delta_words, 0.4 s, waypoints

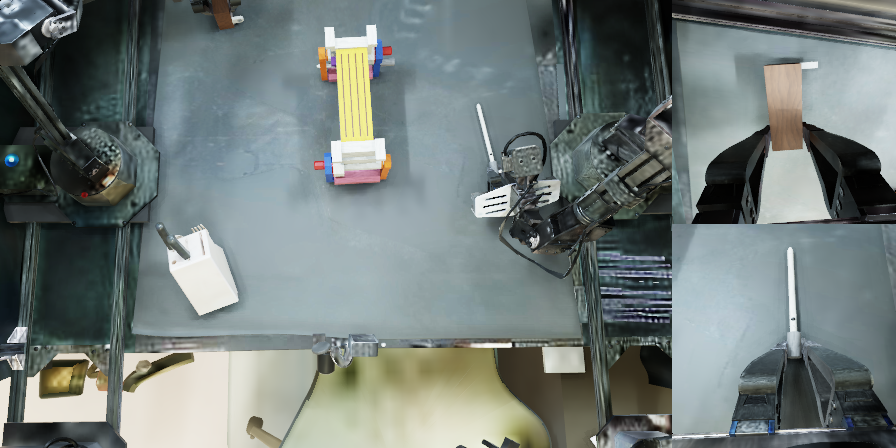R 293 1025 293, -15 66 74, 98 0 19, 13. L -231 989 609, -3 99 17, 99 0 17, 29. Camera 1039, -1 98 18, 100 1 0

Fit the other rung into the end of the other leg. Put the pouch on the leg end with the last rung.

R right 0 close 13 L right 1 up 20 near 5 cw 3 tipleft 3 close 29
